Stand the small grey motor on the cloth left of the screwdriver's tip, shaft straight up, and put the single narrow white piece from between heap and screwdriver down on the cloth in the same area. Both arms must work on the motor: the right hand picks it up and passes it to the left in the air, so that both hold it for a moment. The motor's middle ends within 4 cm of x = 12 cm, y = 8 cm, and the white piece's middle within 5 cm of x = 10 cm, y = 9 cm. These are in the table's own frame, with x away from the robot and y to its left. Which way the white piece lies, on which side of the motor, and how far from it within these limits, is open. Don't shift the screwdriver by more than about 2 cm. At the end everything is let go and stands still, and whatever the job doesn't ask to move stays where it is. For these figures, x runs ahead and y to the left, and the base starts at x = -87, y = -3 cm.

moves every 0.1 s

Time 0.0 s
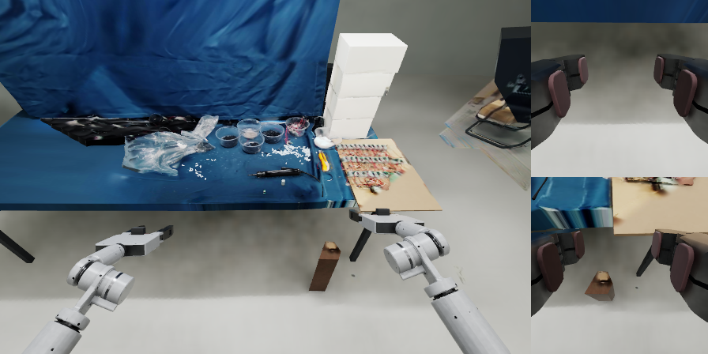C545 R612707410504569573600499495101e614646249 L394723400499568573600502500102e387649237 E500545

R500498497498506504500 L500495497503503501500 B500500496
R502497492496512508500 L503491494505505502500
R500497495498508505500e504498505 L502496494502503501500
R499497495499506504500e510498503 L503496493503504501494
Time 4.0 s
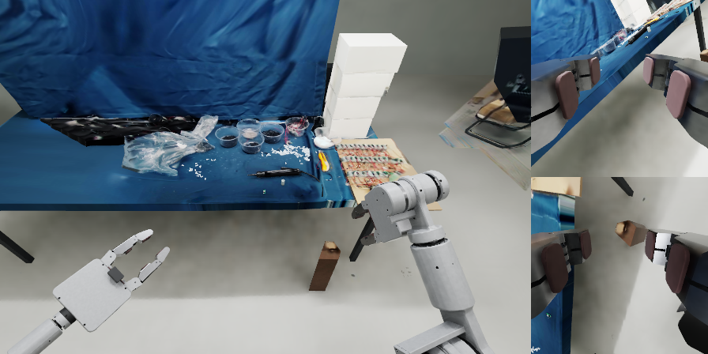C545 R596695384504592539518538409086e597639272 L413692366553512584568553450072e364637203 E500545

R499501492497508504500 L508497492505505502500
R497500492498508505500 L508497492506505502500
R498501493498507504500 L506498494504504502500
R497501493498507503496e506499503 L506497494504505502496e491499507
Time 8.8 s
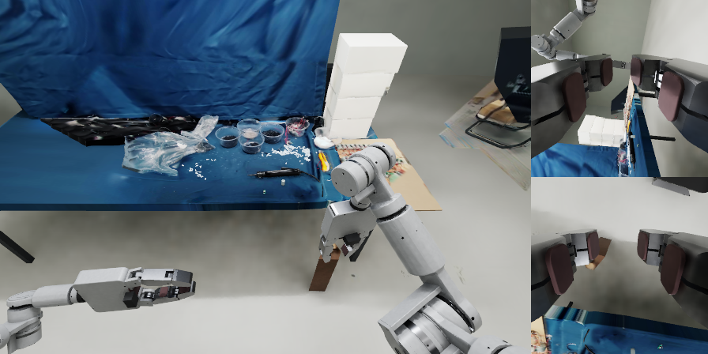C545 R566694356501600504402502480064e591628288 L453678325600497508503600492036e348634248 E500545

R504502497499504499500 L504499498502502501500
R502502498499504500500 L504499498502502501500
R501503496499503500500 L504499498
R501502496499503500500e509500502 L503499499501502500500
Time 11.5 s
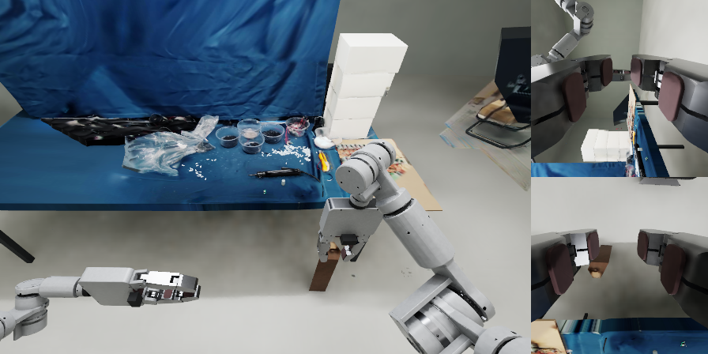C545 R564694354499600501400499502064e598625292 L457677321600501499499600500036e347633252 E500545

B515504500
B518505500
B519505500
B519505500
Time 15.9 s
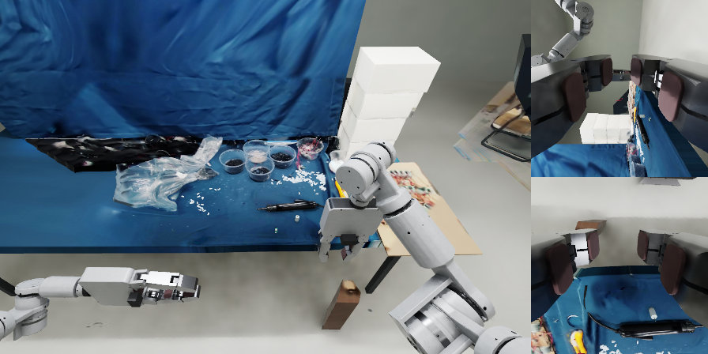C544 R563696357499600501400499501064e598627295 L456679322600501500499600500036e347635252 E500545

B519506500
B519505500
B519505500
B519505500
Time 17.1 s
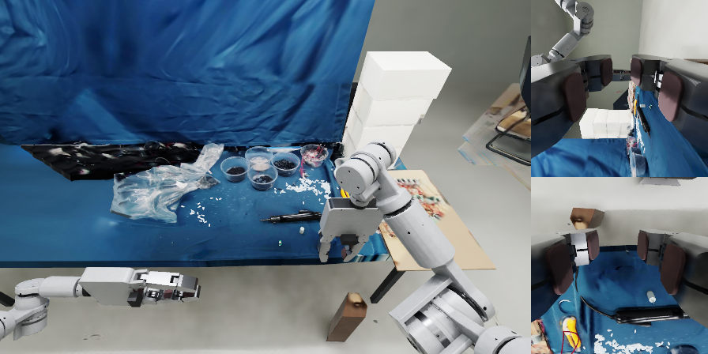C544 R568697359499600501400499500064e603628297 L461680324600501500499600500036e352636253 E500545

B519505500
B519505500
B519506500
B519506500
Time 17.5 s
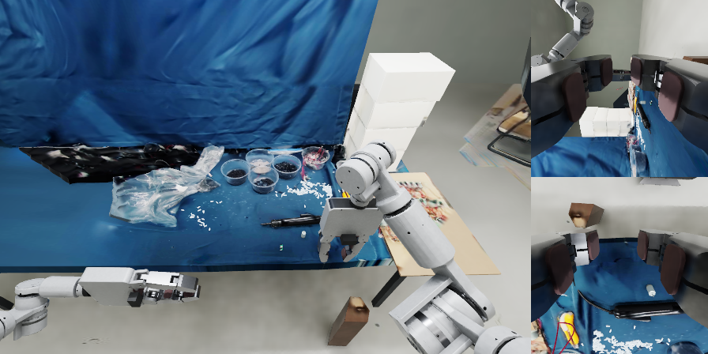C544 R564696354499600501400499500064e599628292 L457679319600501500499600500036e348635249 E500545

B519506500
B520505500
B520505500
B519505500
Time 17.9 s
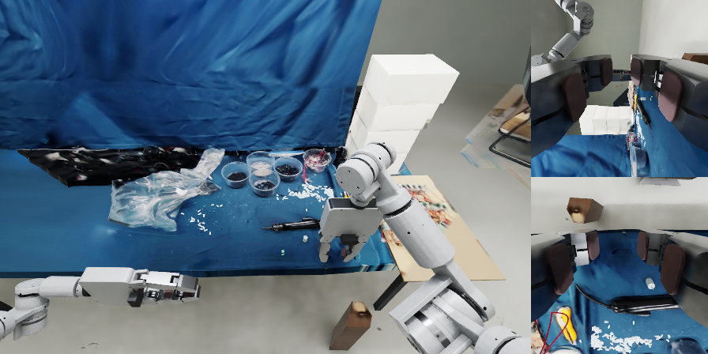C544 R563698355499600501400499500064e598629293 L457681320600501501499600500036e348637249 E500545

B519505500
B519506500
B519506500
B519506500
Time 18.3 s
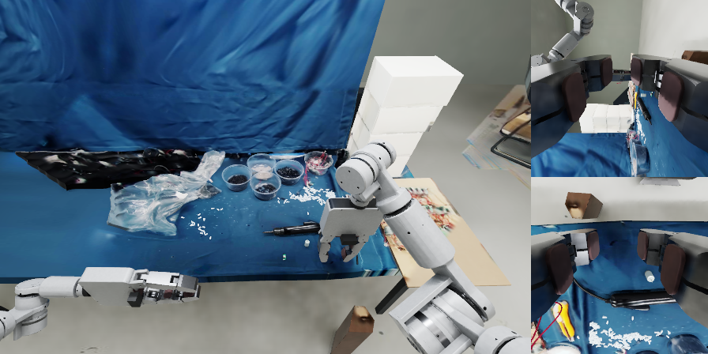C544 R560701358499600501400499500064e595632296 L453684323600501501499600500036e344640252 E500545

B519505500
B519505500
B519505500
B519505500
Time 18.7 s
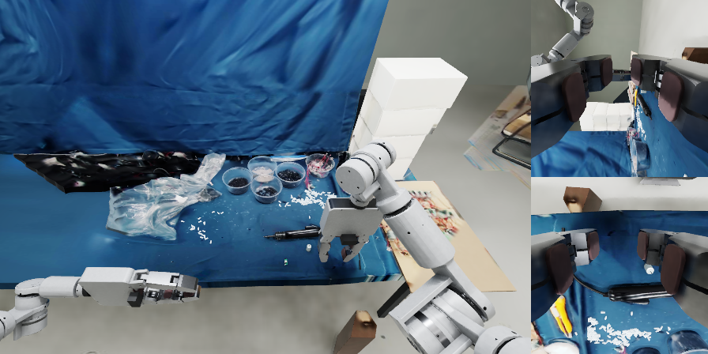C544 R562695356499600501400499502064e596627294 L455678323600501499499600500036e344634255 E500545

B519505500
B519506500
B519506500
B519506500
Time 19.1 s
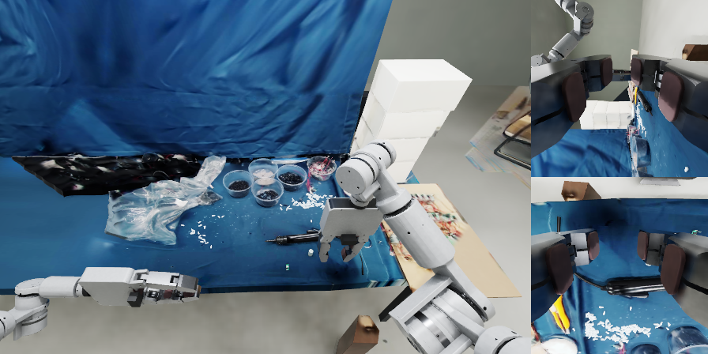C544 R562695357499600501400499500064e597626295 L455678322600501500499600500036e346634251 E500545

B519505500
B519505500
B519505500
B519505500
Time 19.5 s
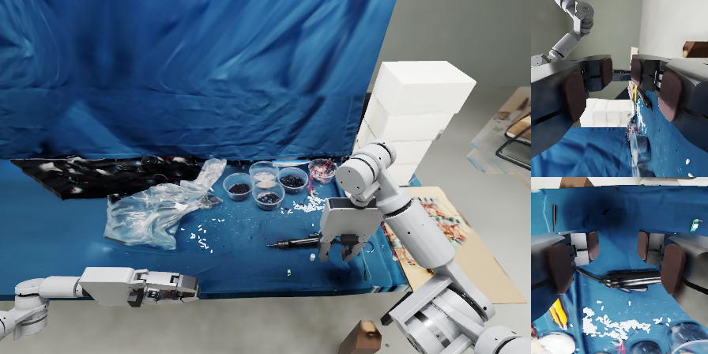C543 R561694358499600501400499500064e597625296 L455677322600501501499600500036e346633251 E500545

B519506500
B519506500
B519506500
B519505500
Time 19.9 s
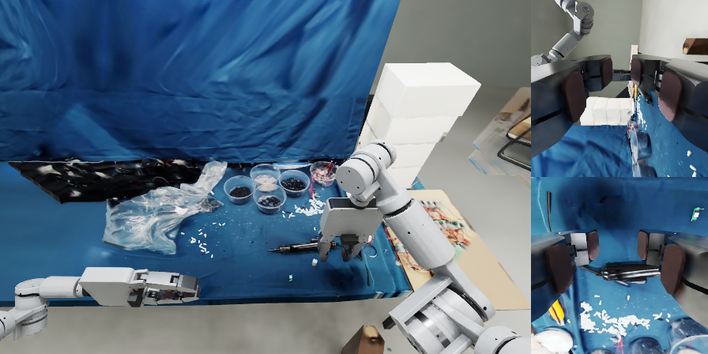C544 R562697353499600501400499501064e596629291 L455680319600501500499600500036e345636249 E500545

B519505500
B519505500
B519505500
B519505500
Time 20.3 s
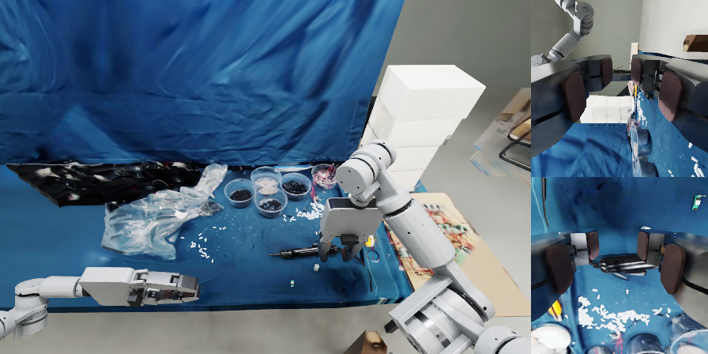C544 R562694362499600501400499500064e597626301 L456677327600501501499600500036e347633256 E500545

B519506500
B519506500
B519506500
B519505500
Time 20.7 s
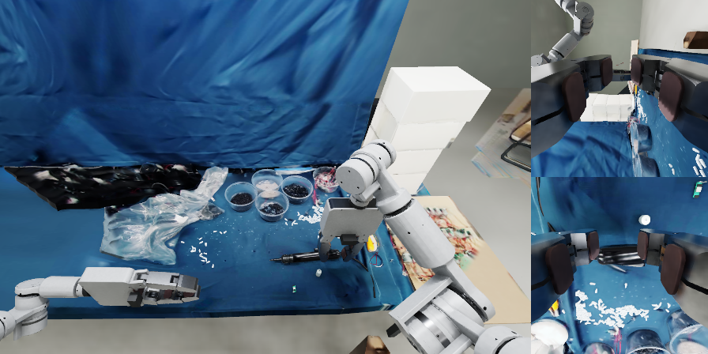C544 R563694353499600501400499501064e597626290 L456677319600501499499600500036e346633250 E500545

B519505500
B519505500
B519505500
B519506500
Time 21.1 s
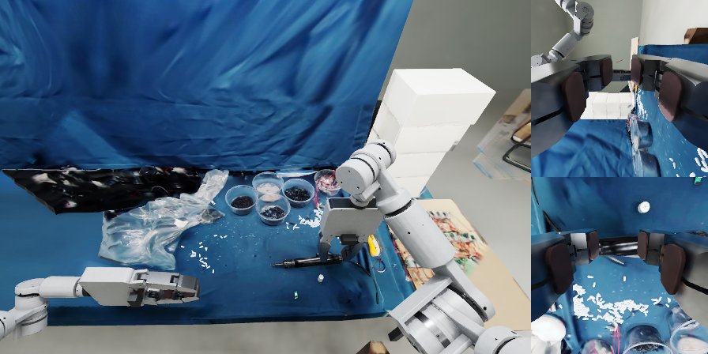C545 R561698356499600501400499501064e595629293 L453681321600501499499600500036e344637252 E500545

B519506500
B519506500
B519505500
B519505500
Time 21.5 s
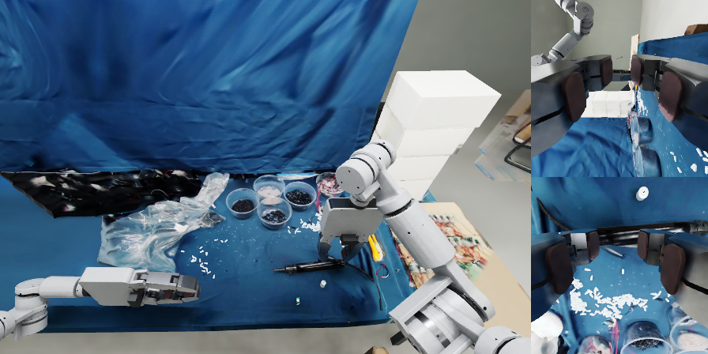C544 R562698359499600501400499500064e597629297 L455681324600501501499600500036e346637253 E500545

B519505500
B519505500
B519505500
B519505500
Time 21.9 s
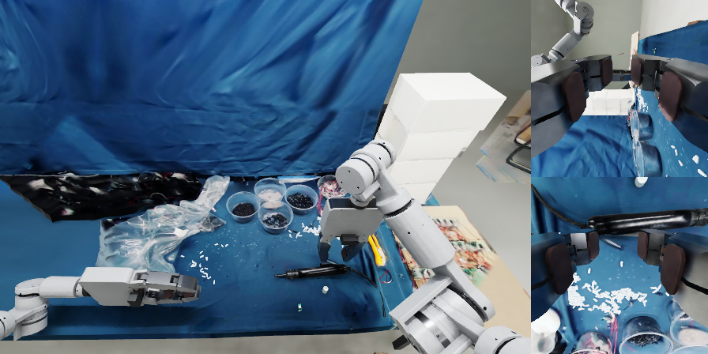C544 R563697358499600501400499501064e598628296 L456680323600501500499600500036e347636253 E500545

B519506500
B519506500
B519506500
B519505500
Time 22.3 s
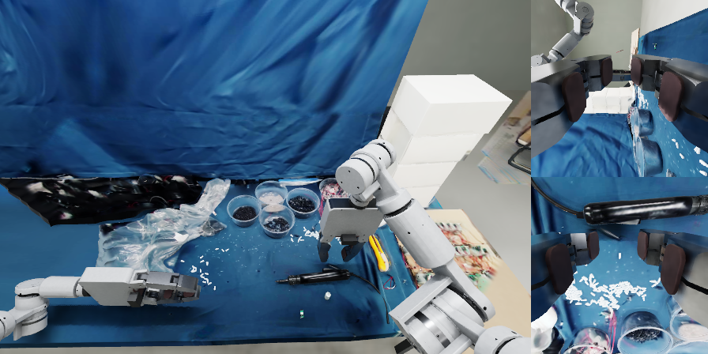C544 R564698353499600501400499500064e599629291 L457681318600501500499600500036e348637248 E500545

B519505500
B519505500
B519505500
B519506500
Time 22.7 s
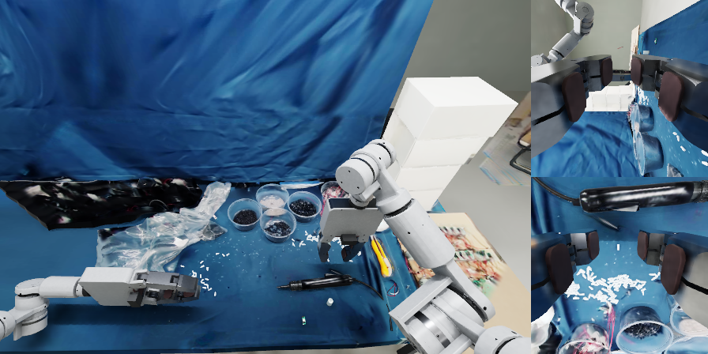C544 R563694359499600501400499499064e599626298 L457677322600501502499600500036e348633251 E500545

B519506500
B515505500
B510503500
B505502500
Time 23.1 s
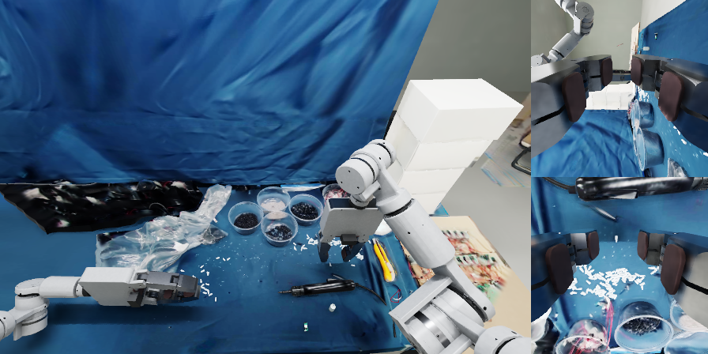C544 R561694358499600501400499501064e596625296 L454677323600501500499600500036e345633253 E500545

hold
hold
hold
R504503502500498499482
R508507504500496498482
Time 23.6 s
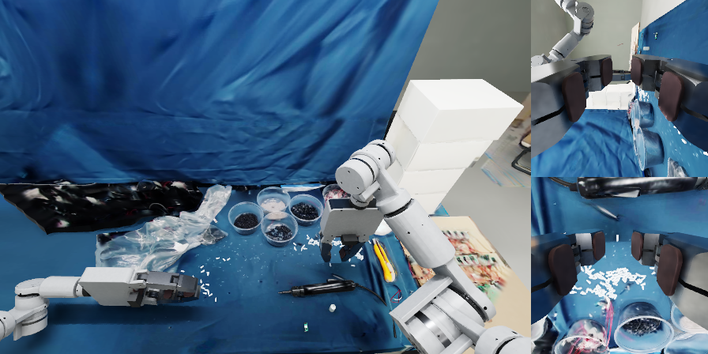C544 R562695358499600501400499499047e596625296 L454677323600501500499600500036e345633253 E500545

R510509504500495498500
R510508504500495498500
R509508504500496497482
R507510503500496497483
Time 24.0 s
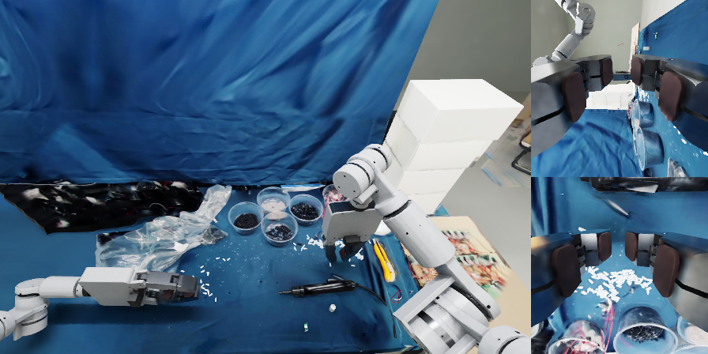C544 R566699360503600501400503491027e599625296 L454677323600501500499600500036e345633253 E500545

R506510502500496498500e509500500
R506508502501496498500e510500500
R507507502501497498500
R505507502500497499500
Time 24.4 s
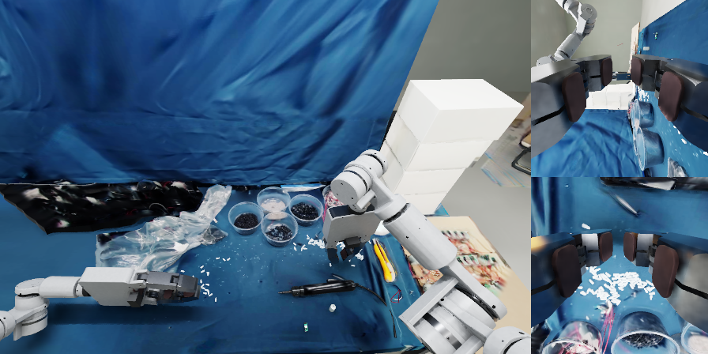C544 R568702361506600502401506486026e601625296 L454677323600501500499600500036e345633253 E500545

R504507502500497499500
R504506501500498498500
R504505501500498498500
R503505501
